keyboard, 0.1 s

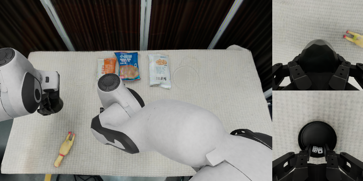R -76 854 252, 0 100 -2, 100 0 7, 29. L -335 745 272, 0 100 -1, 15 -1 -99, 67. Camera 883, 1 92 40, 100 -1 0

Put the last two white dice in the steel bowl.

R> d1 x23 L> x14
